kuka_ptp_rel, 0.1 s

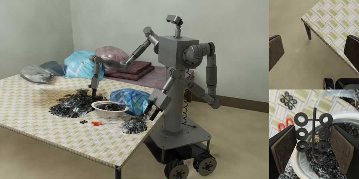R joints 145 -99 -81 -64 12 101 38, 588 -190 192, 16 6 -99, -31 -94 -11, 43. L joints 93 113 -86 -136 8 94 -12, 372 439 270, 57 0 -82, 2 -100 1, 78. Camera 890 1615 902, -32 -88 -34, -94 34 0

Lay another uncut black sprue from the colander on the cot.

R: PTP_REL {A1 0.24, A2 -0.27, A3 0.36, A4 3.14, A5 -0.74, A6 -4.39, A7 -3.14}
R: GRIP(39.5)
